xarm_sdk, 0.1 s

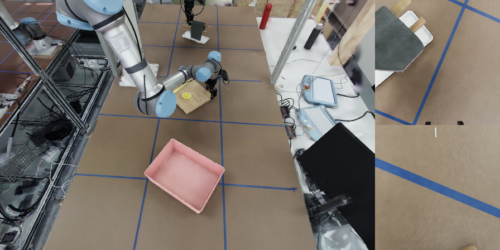R 524 -174 10, 0 -1 -100, 37 -93 1, 87. L 346 368 230, 0 -2 -100, 38 -92 2, 35. Camera 434 -1137 996, -4 57 -82, 100 7 0
right.set_servo_cartesian([524.5, -173.5, 9.9, 179.6, 0.3, 21.8])
right.set_gripper_position(847)
left.set_servo_cartesian([345.8, 367.7, 229.8, 179.1, 0.3, 22.6])
left.set_gripper_position(342)

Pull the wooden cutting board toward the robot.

right.set_servo_cartesian([521.1, -173.4, 12.0, 179.6, 0.2, 21.8])
right.set_gripper_position(846)
left.set_servo_cartesian([338.2, 261.7, 217.2, 179.1, 0.3, 28.5])
left.set_gripper_position(348)
